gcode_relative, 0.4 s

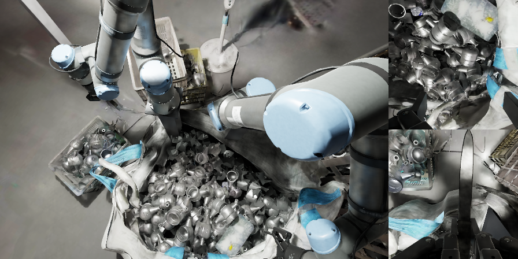R 22 -490 692, 1 4 -100, -86 51 1, 16. L 542 309 728, 1 -43 -90, 100 1 0, 88. Camera 368 6 1542, -28 -5 -96, -16 99 0

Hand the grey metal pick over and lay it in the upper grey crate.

T1 G91 G1 X-113.2 Y17.9 Z5.5 A-1.8 B1.0 C-12.2 S0.0
T2 G91 G1 X0.0 Y0.0 Z0.0 A0.0 B0.0 C0.0 S87.4
